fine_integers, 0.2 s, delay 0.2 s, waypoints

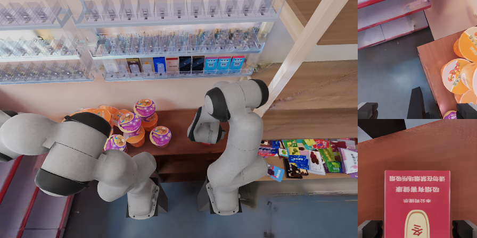R 315 -184 22, 0 0 -100, 27 96 0, 68. L 174 700 346, 0 0 -100, 94 -35 0, 78. Camera -191 12 1104, 52 -1 -85, -4 -100 -2
31481,-18380,2244,-4221,-31103,9,6764,17415,70033,34569,25815,17888,-16,7800

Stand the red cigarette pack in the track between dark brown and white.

31367,-18423,2225,-4243,-31043,110,6275,17357,70060,34530,25792,17913,-13,7800
